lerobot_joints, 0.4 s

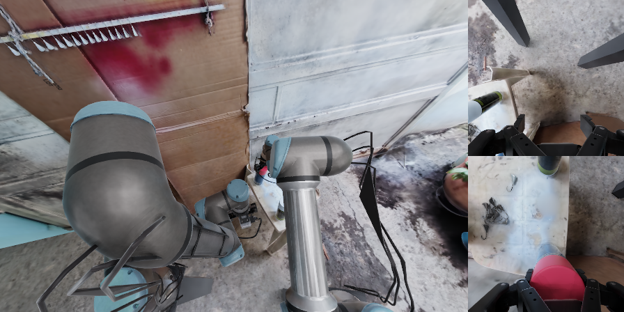R joints 97 -22 80 -149 -83 -25, 678 -59 187, 0 12 -99, -54 84 10, 68. L joints 31 -63 139 -166 -90 -79, 313 42 354, 0 0 -100, -34 94 0, 88. Camera 72 -10 1213, 56 12 -82, 11 -99 -7
{"right_j1.pos": 96.6, "right_j2.pos": -21.8, "right_j3.pos": 80.3, "right_j4.pos": -149.1, "right_j5.pos": -83.5, "right_j6.pos": -25.4, "right_grip.pos": 77, "left_j1.pos": 31.0, "left_j2.pos": -62.5, "left_j3.pos": 138.9, "left_j4.pos": -166.4, "left_j5.pos": -90.2, "left_j6.pos": -78.7, "left_grip.pos": 100}

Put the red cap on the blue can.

{"right_j1.pos": 96.5, "right_j2.pos": -21.3, "right_j3.pos": 80.0, "right_j4.pos": -149.2, "right_j5.pos": -83.5, "right_j6.pos": -25.4, "right_grip.pos": 32, "left_j1.pos": 31.0, "left_j2.pos": -62.5, "left_j3.pos": 138.9, "left_j4.pos": -166.4, "left_j5.pos": -90.2, "left_j6.pos": -78.7, "left_grip.pos": 100}
